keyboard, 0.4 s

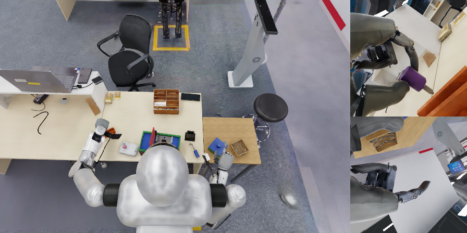R 298 1232 446, 2 52 85, 43 -78 46, 97, tips 54 88 122, 46 202 105, 15 109 55, -1 115 59, -24 114 57. L -507 1308 623, -54 83 13, -20 3 -98, 23, tips 40 -122 88, 43 -143 128, 17 -105 64, 1 -110 63, -23 -110 63. Camera 1402, 0 88 48, 100 0 0

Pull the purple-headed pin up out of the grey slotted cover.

L> f11 x23
